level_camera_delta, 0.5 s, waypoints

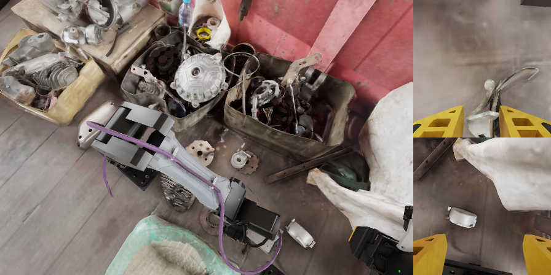R 339 504 -19, 20 90 39, 90 0 -44, 56. L 114 719 7, 28 92 -26, -58 -6 -81, 25. Camera 772, 0 92 39, 100 0 0

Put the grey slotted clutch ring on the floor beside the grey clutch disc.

R500500500500500500501 L525483498498495487475
